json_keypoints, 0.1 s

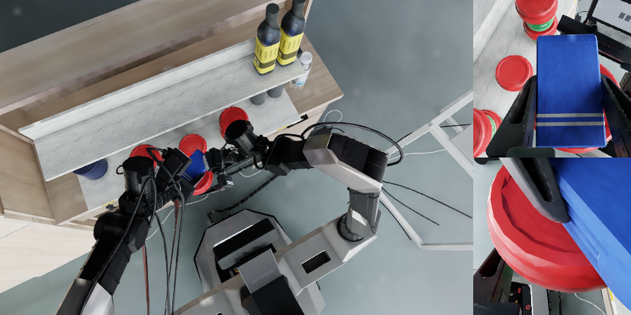R 305 16 320, 13 91 -39, 99 -15 -1, 75. L 316 21 388, 29 -72 -62, -93 -37 -1, 49. Camera 99 14 1117, 25 -14 -96, -48 -88 0
{"right": {"points": [289.4, -93.7, 366.5, 258.1, 22.6, 320.1, 352.1, 8.7, 319.2]}, "left": {"points": [281.1, 107.9, 463.4, 284.3, 8.1, 388.3, 348.7, 34.0, 388.7]}}

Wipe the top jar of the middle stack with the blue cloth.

{"right": {"points": [289.2, -93.8, 366.8, 266.6, 21.2, 320.3, 343.3, 9.9, 319.6]}, "left": {"points": [319.1, 103.9, 459.1, 330.9, 8.3, 382.8, 379.2, 28.5, 383.0]}}
